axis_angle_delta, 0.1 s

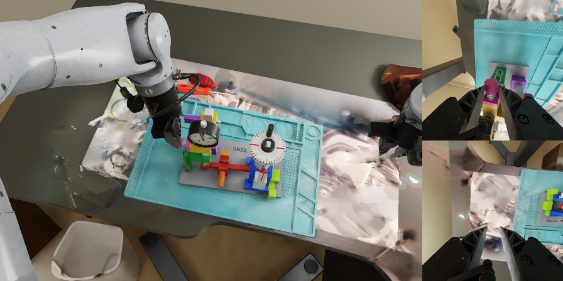R 442 -275 169, 2 -1 -100, 0 100 -1, 22. L 418 162 143, -26 -25 -93, 96 3 -28, 23. Camera 83 40 790, 47 7 -88, 16 -99 0

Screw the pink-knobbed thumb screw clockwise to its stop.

right position: 0.0 0.0 0.0; gripper: 2.3
left position: -0.2 -0.3 0.2; rotation: -0.03 -1.00 0.01 8.5; gripper: 0.0
